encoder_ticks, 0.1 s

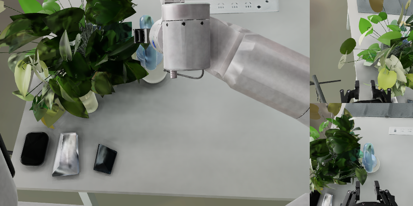R joints 81 56 -66 -125 148 27 -70, 444 -114 319, 62 30 -72, 19 -95 -23, 29. L joints -71 95 59 -120 -130 50 32, 433 328 290, 65 -21 -73, -13 -98 17, 24. Camera 9 -211 857, 46 14 -88, 5 -99 -13
2974,2685,1301,624,3733,2352,1246,29,1242,3133,2725,686,564,2613,2413,24

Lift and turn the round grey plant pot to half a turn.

2982,2684,1286,621,3737,2350,1256,30,1243,3134,2729,686,562,2614,2412,25
